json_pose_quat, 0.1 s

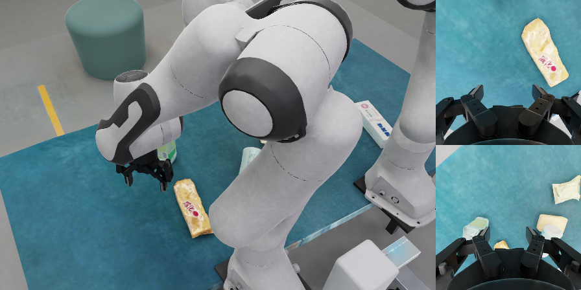R 437 137 223, -3 3 -100, -65 -76 -1, 64. L 305 392 126, -11 9 -99, -71 -70 1, 85. Camera -314 567 955, 57 -37 -74, -54 -84 0
{"right": {"position": [0.437, 0.137, 0.223], "rotation": [0.011, -0.939, 0.343, 0.018], "gripper": 0.064}, "left": {"position": [0.305, 0.392, 0.126], "rotation": [0.021, -0.919, 0.387, 0.068], "gripper": 0.085}}

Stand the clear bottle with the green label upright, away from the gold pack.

{"right": {"position": [0.448, 0.197, 0.222], "rotation": [0.008, -0.931, 0.364, 0.018]}, "left": {"position": [0.284, 0.428, 0.154], "rotation": [0.016, -0.879, 0.476, 0.039]}}
